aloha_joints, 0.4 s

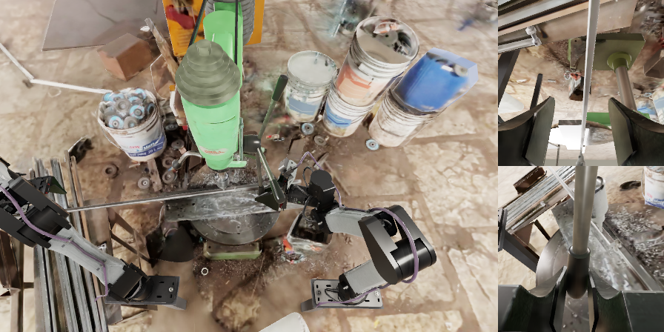R joints 24 91 28 53 -51 11, 267 -39 136, 24 96 -11, 91 -26 -32, 22. L joints 56 124 109 -78 3 -43, 243 604 101, 2 -8 -100, 99 15 0, 60. Camera -98 7 933, 51 -1 -86, 2 -100 2
[0.975, 2.168, 1.894, -1.355, 0.061, -0.752, 0.69, 0.420, 1.591, 0.481, 0.931, -0.896, 0.185, 0.25]

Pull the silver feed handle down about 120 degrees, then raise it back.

[0.975, 2.168, 1.893, -1.355, 0.058, -0.752, 0.70, 0.450, 1.154, 0.432, 0.513, -0.914, 0.649, 0.17]
